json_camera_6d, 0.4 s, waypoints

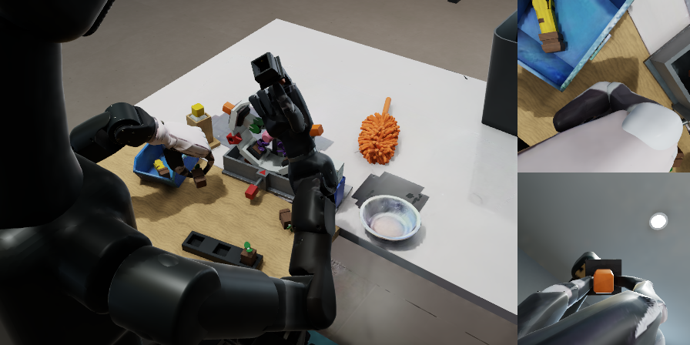R 25 -153 834, -21 -42 -88, -20 -87 46, 19, tips -14 91 166, -12 129 173, -20 99 121, -39 101 117, -57 106 111. L -138 4 1169, 9 77 63, 94 -27 19, 22, tips 8 101 163, 7 146 175, 24 114 117, 31 107 108, 55 106 110. Camera 834, -2 -76 -65
{"right": {"position": [0.025, -0.153, 0.834], "rotation": [0.957, -0.272, -0.101, -0.197, -0.865, 0.460], "gripper": 0.019, "thumb": [-0.014, 0.091, 0.166], "index": [-0.012, 0.129, 0.173], "middle": [-0.020, 0.099, 0.121], "ring": [-0.039, 0.101, 0.117], "little": [-0.057, 0.106, 0.111]}, "left": {"position": [-0.138, 0.004, 1.169], "rotation": [-0.321, -0.576, 0.752, 0.943, -0.272, 0.194], "gripper": 0.022, "thumb": [0.008, 0.101, 0.163], "index": [0.007, 0.146, 0.175], "middle": [0.024, 0.114, 0.117], "ring": [0.031, 0.107, 0.108], "little": [0.055, 0.106, 0.110]}}

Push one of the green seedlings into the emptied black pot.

{"right": {"position": [0.025, -0.153, 0.834], "rotation": [0.957, -0.272, -0.102, -0.197, -0.865, 0.461], "gripper": 0.000, "thumb": [-0.014, 0.091, 0.166], "index": [-0.012, 0.129, 0.173], "middle": [-0.020, 0.099, 0.121], "ring": [-0.039, 0.101, 0.117], "little": [-0.057, 0.106, 0.111]}, "left": {"position": [-0.104, -0.062, 1.087], "rotation": [-0.112, -0.854, 0.508, 0.898, -0.306, -0.317], "gripper": 0.000, "thumb": [0.008, 0.101, 0.163], "index": [0.007, 0.146, 0.175], "middle": [0.024, 0.114, 0.117], "ring": [0.031, 0.107, 0.108], "little": [0.055, 0.106, 0.110]}}
